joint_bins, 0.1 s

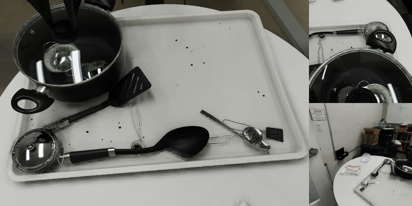R joints -24 136 93 -6 -16 -19, 521 -197 166, 69 -1 -73, 1 -100 2, 43. Camera 901 0 539, -45 0 -89, 0 100 -1

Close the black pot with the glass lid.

129 127 126 129 129 129 0
